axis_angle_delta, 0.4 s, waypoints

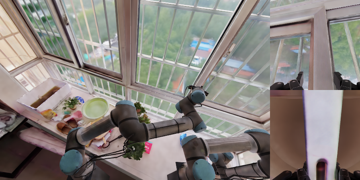R 78 -753 57, -35 19 -92, -35 -94 -6, 51. L 557 -477 763, 74 -45 -50, 52 85 0, 64. Camera -112 27 1431, 67 2 -74, 6 -100 3

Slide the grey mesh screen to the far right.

right position: 0.0 0.0 -0.5; gripper: 8.8
left position: 0.0 0.0 0.0; gripper: 6.3
